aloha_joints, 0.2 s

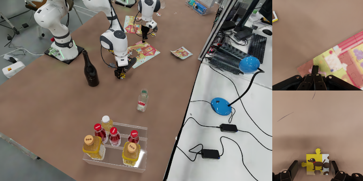R joints 10 20 -6 -141 11 162 0, 475 -507 12, 0 1 -100, -10 -100 -1, 72. L joints -55 55 3 -74 -3 128 -88, 455 -56 14, -1 1 -100, 62 -79 -2, 0. Camera 851 -1140 873, -20 53 -82, 90 44 6
[-0.967, 0.962, 0.059, -1.296, -0.049, 2.240, -1.541, 0.00, 0.169, 0.351, -0.109, -2.462, 0.188, 2.835, -0.005, 0.80]

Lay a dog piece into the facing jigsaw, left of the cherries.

[-0.967, 0.980, 0.058, -1.301, -0.048, 2.268, -1.538, 0.00, 0.167, 0.357, -0.106, -2.461, 0.189, 2.842, -0.006, 0.81]
